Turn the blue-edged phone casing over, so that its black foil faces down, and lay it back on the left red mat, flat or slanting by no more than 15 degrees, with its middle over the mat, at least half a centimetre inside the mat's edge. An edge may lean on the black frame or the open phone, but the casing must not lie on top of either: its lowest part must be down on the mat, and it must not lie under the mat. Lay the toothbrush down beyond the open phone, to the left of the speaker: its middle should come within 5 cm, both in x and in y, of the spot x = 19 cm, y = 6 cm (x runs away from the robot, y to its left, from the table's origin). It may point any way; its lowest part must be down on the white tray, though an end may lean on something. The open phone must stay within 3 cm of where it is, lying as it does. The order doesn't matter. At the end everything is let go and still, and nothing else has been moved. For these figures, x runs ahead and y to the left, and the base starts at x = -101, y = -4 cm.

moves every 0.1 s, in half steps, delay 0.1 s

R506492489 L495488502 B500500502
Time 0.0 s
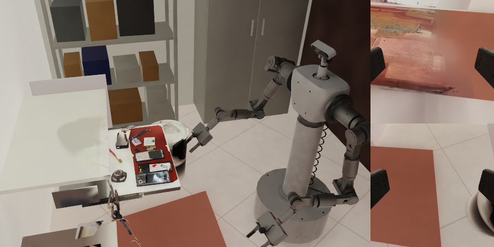C534 R500894754429566474466501594094e629854803 L584907563429566477468498595094e717857602 E500528

R506476483499500504500 L490476503499502502500
R518456460497498508500 L478448507499504504500
R530440438497496509500 L469426510500504506500
R540424416495496509500 L457400515499506508491
R548416405494496511500 L450384516497508508491
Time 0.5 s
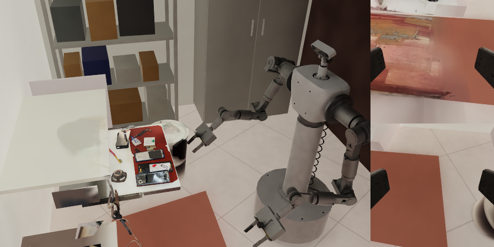C534 R507883740427561470463502593094e634855796 L578893565426564478470498595089e711857599 E500528

R550410399495494513500 L445374517497508509490
R552412400495494513500 L447374518499506510493
R551414401493496513500 L447376518499506508492
R552412400493496513500 L445374517497508509493
R550410399493496513500 L445372517497508509491
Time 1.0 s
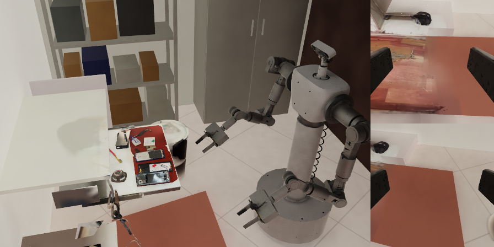C534 R522860712422551463458502591094e643855779 L564860569420557481476499597076e694853593 E500528

R550410399494494511500 L447374518499508508493
R552410400496494511500 L447372519499508510492
R552408400495496513500e506484447 L447372519499508510493
R552410400493496513500e494486456 L447372519499508510491
R549410403495494513500 L445370519497508509493
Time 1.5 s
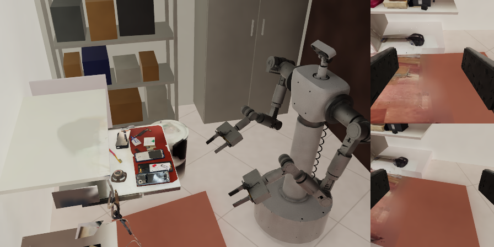C534 R536841687420543457454502589094e649851763 L552831573416552485482498598063e674845588 E500528

R552410400493494513500 L447372519497508509492
R552410400493496513500e487476447 L448374520497508509493
R552410400493496513500e470476451 L456392516497508508493
R549408403495496513500 L463408515500506506495
R542420417496496511500 L475436510500504506500
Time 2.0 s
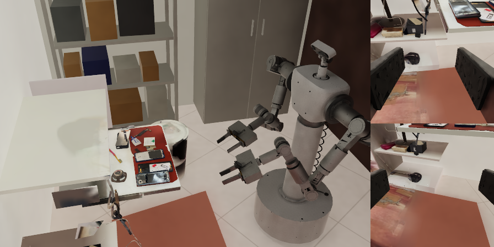C534 R552816657418530451449501586094e646845749 L538798578411545490489500599051e652830583 E500528

R538430427497496509500e439476468 L485464507
R520452454497498508500e429486486 L492484504
R507466475497500508500 L499496502
R501484492
R497492501e481498500
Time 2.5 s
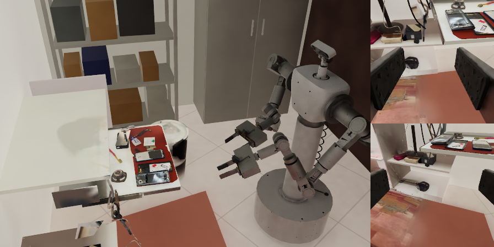C534 R558806645418525448447500585094e639840742 L536794578411544490489500599051e648825583 E500528

R494496504e478500503
R494496506
R494496504
R494496504
R497496503
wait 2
B505501497
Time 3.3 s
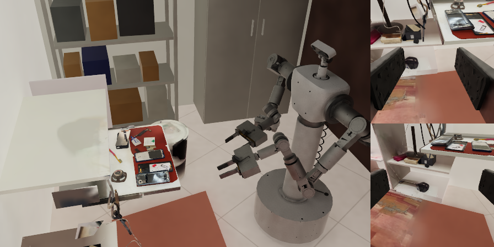C534 R558805645418524449447500585094e637840741 L536794579410544491490499599051e647825583 E500528

B510503494
B514504491
B517506490
B518507490
B518507489
B518507489
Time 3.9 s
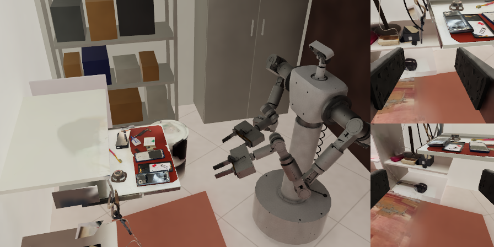C534 R553805645417524450449500586094e635840740 L530793579410544493491499600051e642825581 E500528

B518507489
B518506489
B519506489
B519506489
B519507490
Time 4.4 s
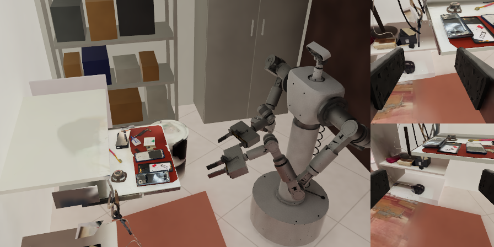C534 R547805645415524452451500587094e631840738 L522793579410544495494499600051e634825579 E500528

B518507490
B518507489
B518507489
B518507489
B518507490
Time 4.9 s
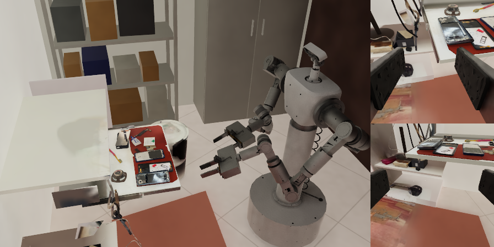C534 R540805645414524455453500588094e626840735 L513793580410544497497499600051e625825576 E500528

B518507490
B518507489
B518506489
B518506489
B518506489
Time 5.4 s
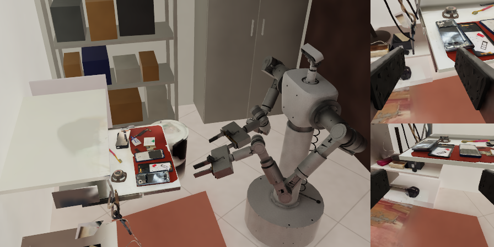C534 R533805645413524457456500590094e622840733 L505793581410544500499499600051e617825574 E500528

B518507490
B518507489
B518507490
B518507489
B518507489
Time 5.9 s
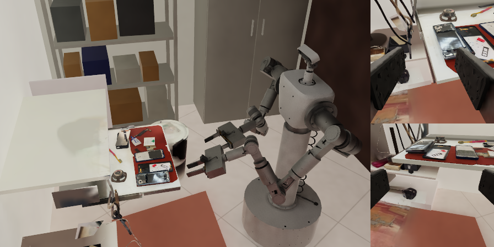C534 R527805645412524459458500591094e618840731 L497793582410544502502499600051e608825572 E500528

B518507489
B518507489
B518507489
B518507489
B518507489
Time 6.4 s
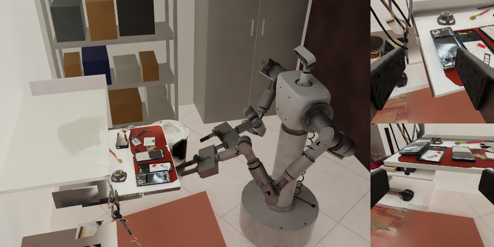C534 R521805645411524461460500592094e614840729 L490793583410544504504499600051e601825571 E500528

B518507489
B518506490
B518506490
B518506490
B518507489
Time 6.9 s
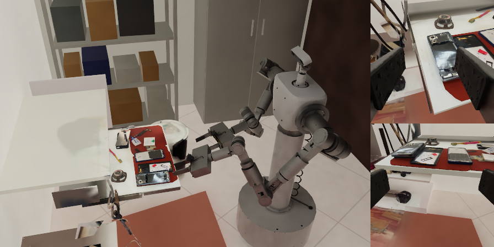C534 R514805646410524464463500593094e609840727 L481793584410544507507499600051e592825569 E500528

B518507489
B518507489
B518507489
B518507489
B518507489
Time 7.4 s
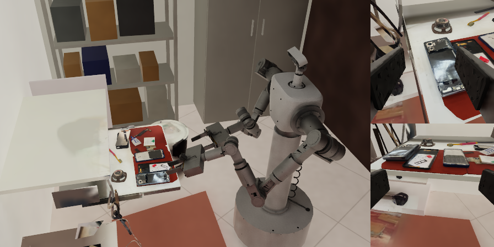C534 R509805647409524466465500594094e606840726 L474793586410544509510499600051e584825568 E500528

B518507490
B518507490
B518507489
B518507489
B518507489
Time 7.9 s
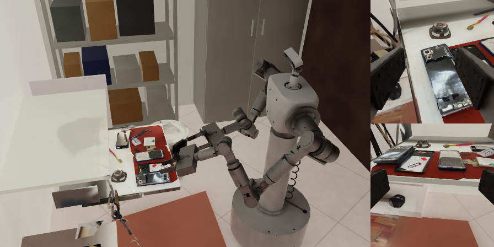C534 R501805648408524469468500595094e601840724 L465793588411544511512499599051e575825567 E500528

B518507489
B517507490
B517506490
B517506490
B518506489
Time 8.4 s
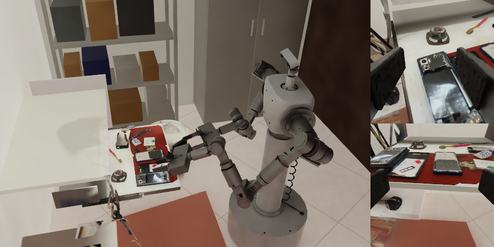C534 R496805649407524471470500595094e597840722 L458793590411544513515499599051e567825566 E500528

B518507489
B518507489
B518507489
B518507489
B518507489
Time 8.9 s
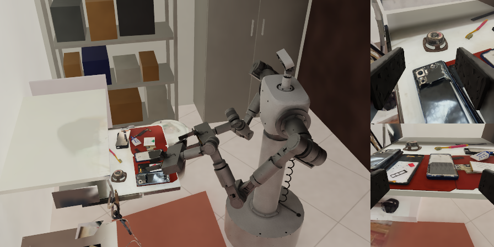C534 R490805650407524473472500596094e592840721 L450793592411544516517499599051e559825566 E500528

B518507489
B513506492
B508504495
hold
hold
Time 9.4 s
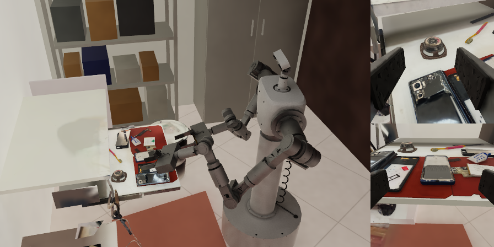C534 R485805651406524475474500597094e589840720 L444793594412544518519499598051e552825565 E500528

hold
hold
hold
R492506500500500500487
R484510497500500502487
R464520495500500508494e448506544
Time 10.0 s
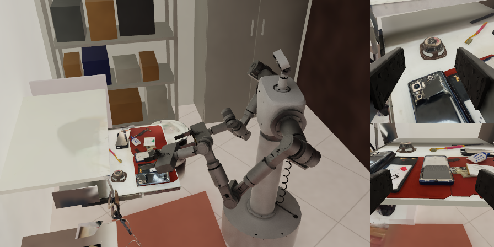C534 R484806651406524475475500597085e588840721 L444793594412544518519499598051e552825565 E500528

R448528494498500512500e436506560
R440532498499500514500
R444532498499500514500
R460524496500500510500
R476514499500502506500e465494525
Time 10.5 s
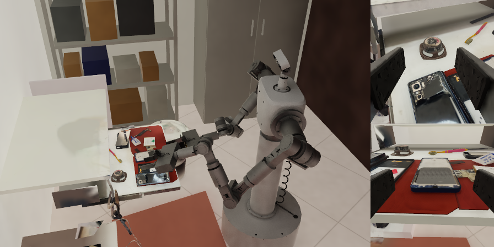C534 R470815650404514475475499597082e578841731 L444793594412544518519499598051e552825565 E500528

R490506500e469494519
R496498502
hold
hold
R492508498
R486514497
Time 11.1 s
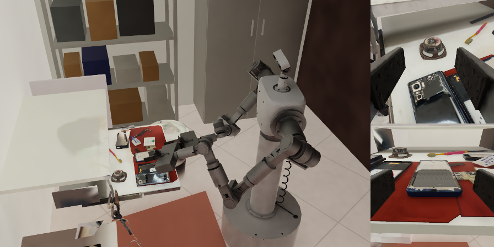C534 R468815649404512475475500597082e573840733 L444793594412544518519499598051e552825565 E500528

R482516497
R480516495e471490513
R476510495e463486515
R470504495
R474500495
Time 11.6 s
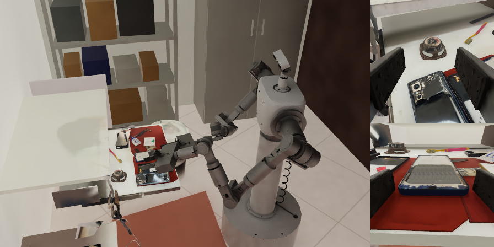C534 R462819648404512476476499597082e568838735 L444793594412544518519499598051e552825565 E500528

R478500495
R488500498e482490505
Re486494507
R500500498500500502494
R498500500498500502494
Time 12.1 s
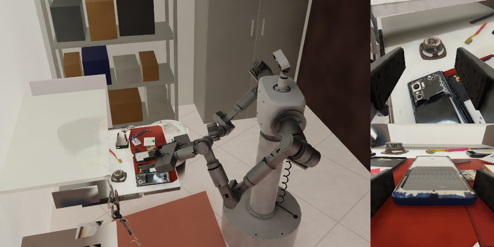C534 R460819647404511475475500597079e565836735 L444793594412544518519499598051e552825565 E500528

R500500500500500500488
R500500500500500500488
R500498498500500500488
R500500500500500500494
R500500500500500500494
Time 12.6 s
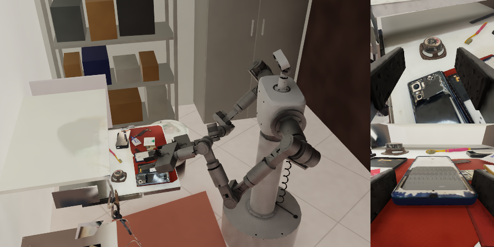C534 R460819647404511475475500597077e565836735 L444793594412544518519499598051e552825565 E500528

R500490500500500500494
R500480500500500500504
R512470492500502500500
R525462483500504500500e489482478
R525472481e485480481
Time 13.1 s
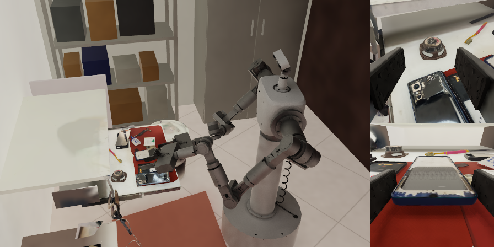C534 R461815647403512477477499597077e564835733 L444793594412544518520499598051e552825565 E500528

R519480485500502500500
R510490492
R504498496
hold
hold
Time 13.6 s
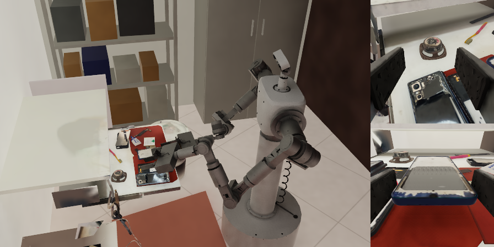C534 R464811644403512478477500597077e563832730 L444793594412544518519499598051e552825565 E500528

R500498500506500502500
R500494500514500505500
R500488500532498507500
R500486500544496510500e464478511
R500478500560494514500e458472512
R498474502575494519500
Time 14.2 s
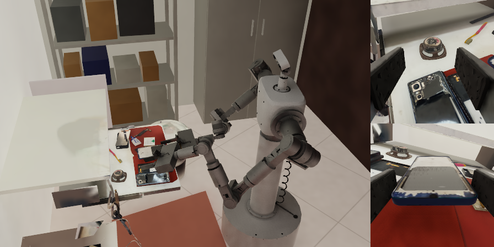C534 R465809644403511479476471593077e558829731 L444793594412544518519499598051e552825565 E500528

R500472500581494519500
R500468500585492519500
R500468500583492519500e486486499
R498470502583494521500e498496496
R500484500585494519500
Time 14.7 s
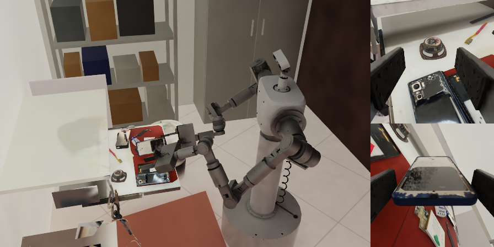C534 R464801644402509480485407533077e548821734 L444793594412544518519499598051e552825565 E500528

R500486500585494519500
R500498500585494521500e490492506
R500508500585494521500e504506504
R500524500585496519500
R500528500585496519500
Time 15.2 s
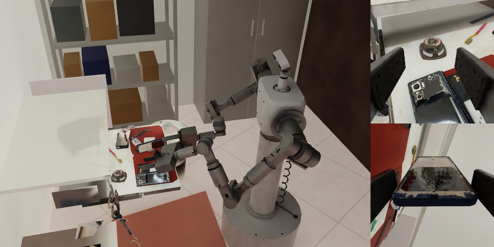C534 R465801643402506480502408460077e545818735 L444793594412544518519499598051e552825565 E500528

R500528502585496519500e498502508
R498528502585496521500e508512506
R500532500581496519500
R500530500581498519500
R500524500565498516500e506510504
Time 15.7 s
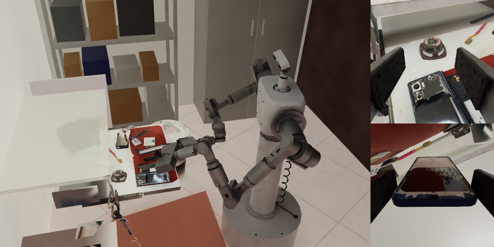C534 R465809643402503480518468407077e542816738 L444793594412544518519499598051e552825565 E500528

R500524500552498512500e520528505
R500536500528498505500
R500542500508500500500
R500530500e536540497
R500520500e542544498
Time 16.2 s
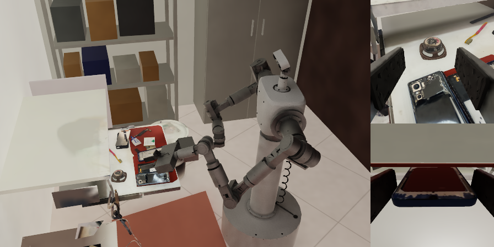C534 R464818644402502480520500402077e545820738 L444793594412544518519499598051e552825565 E500528

R502512502
R502504502
hold
hold
R500500500500500500514
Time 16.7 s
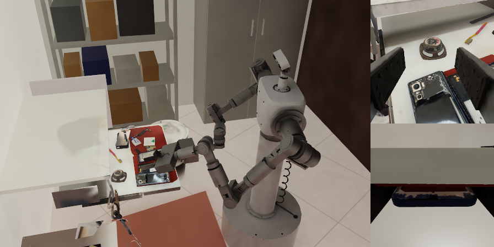C534 R465819644402502480520500402077e549825738 L444793594412544518519499598051e552825565 E500528

R500502500500500500511
hold
hold
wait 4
R512496502 L492504510500502500500
R526492505 L485506519500506500500
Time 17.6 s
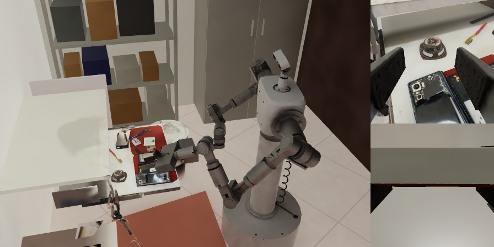C534 R466819644402502480520500402088e551827738 L443794595412544518520499598051e551825566 E500528

R542490510e542540504 L468512541500510500500
R556486512e560554502 L452518560500514500500
R569482515 L441520576500518500500
R575474517 L435522584500520500500
R556478512e550534496 L433524588500520500500
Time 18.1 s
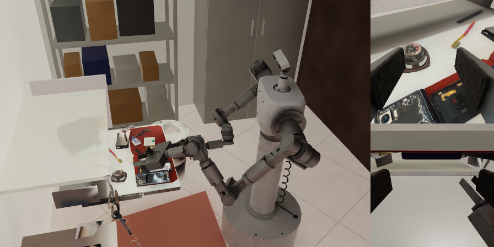C534 R481814647402502480520500402088e560834738 L430799611415544530533500594051e547821568 E500528

R534486507e554534492 L433524588500520500500
R516496507 L435520586500518500500
R506500500 L433520588500518500500
Re524514495 L439518578502518500500e462440505
Re530516493 L445516568502516500500e462438501
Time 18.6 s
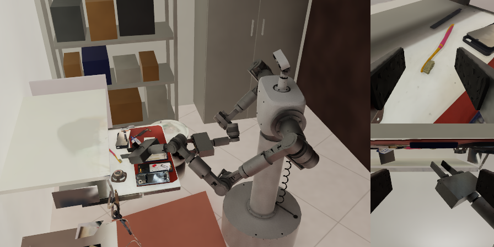C534 R486812648402502480520500402088e567838737 L414806632422544543548500588051e540811573 E500528

L464510547500512500500
L477504527500506500500
L490500514
Re518510499 L498498504
Re516508499
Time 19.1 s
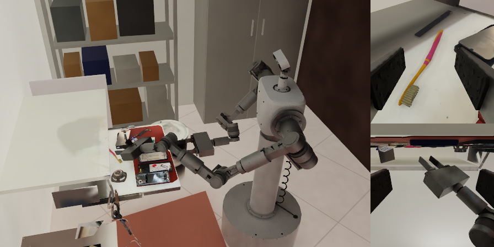C534 R486812649402502480520500402088e570840737 L407808641425544549554499584051e535802575 E500528

hold
hold
hold
L492504506500500500495
L484510511500500500495
L469518521500500500492
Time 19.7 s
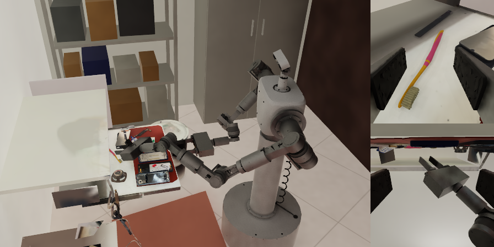C534 R486812649402502480520500402088e571840736 L406809641425544549554500584048e534800576 E500528

L457524528500500502493
L457526528500500500492e479446523
L461522527500500500493e477438523
L471518517500500502495
L488522510
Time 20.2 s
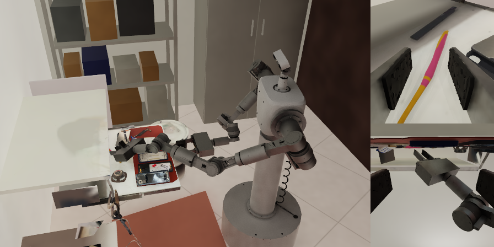C534 R486812648402502480520500402088e571841736 L396815647425544549555500584036e530789582 E500528

L494520506
L496518504
L498508502
hold
L500500500500500500495
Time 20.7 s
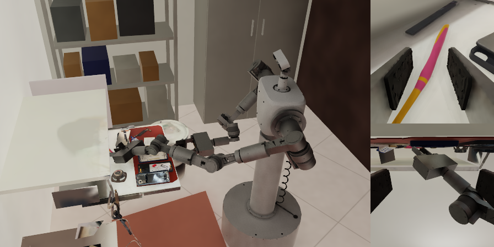C534 R486812649402502480520500402088e571841736 L394819649425544549555500584035e529786585 E500528

L500500500500500500495
L500500500500500500492
L500500500500500500492
L500500500500500500492
L500500500500500500492
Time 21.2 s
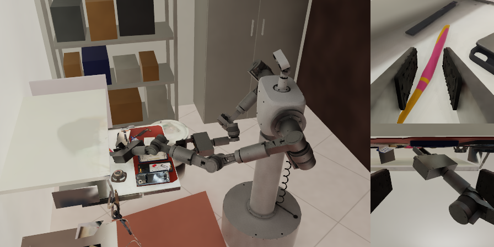C534 R486812649402502480520500402088e571841736 L394819649425544549555500584024e529786585 E500528

L500502500500500500492
L500500500500500500492
L500500500500500498493
L500500500500500500494
L500500500500500500495
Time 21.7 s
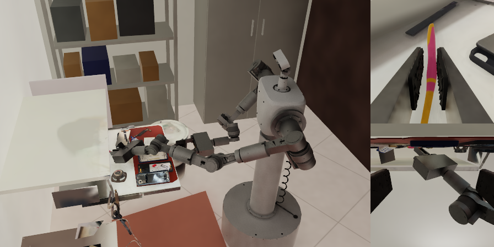C534 R486812649402502480520500402088e571841736 L394819649425544549555500584012e529786585 E500528

L500502500500500500495
L500500500500500500495
L500500500500500500506
L502488498500498500500
L504478496500496500500
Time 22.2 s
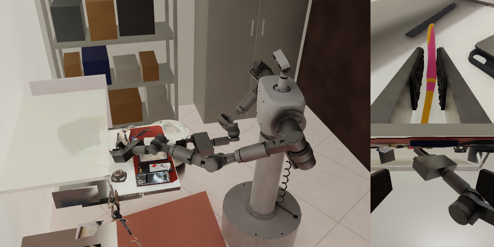C534 R486812649402502480520500402088e571841736 L394817650424543549554500584012e529786584 E500528

L506458496500494500500e499508478
L510442492500490500500e499506476
L508454490498492502500
L504470494
L502488496
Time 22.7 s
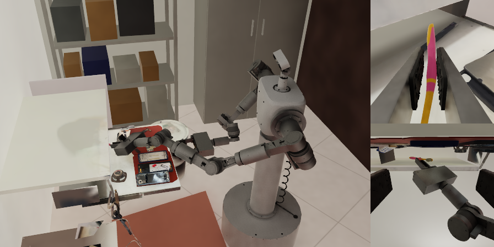C534 R486812649402502480520500402088e571841736 L396806648421543545549500587012e529788581 E500528

L502496500
hold
hold
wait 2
L503498486500496500500
L505498474500492500500
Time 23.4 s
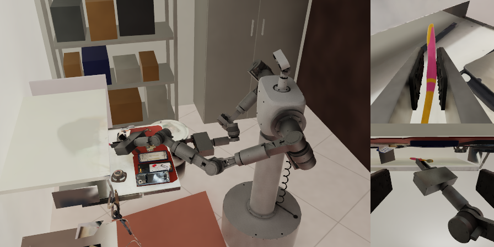C534 R486812649402502480520500402088e571841736 L396805647421543544548500588012e530790580 E500528

L510498446500484500500
L517496423500476500500
L522496395498470500500
L526496377498466498500e522550455
L529500371500462498500e522544457
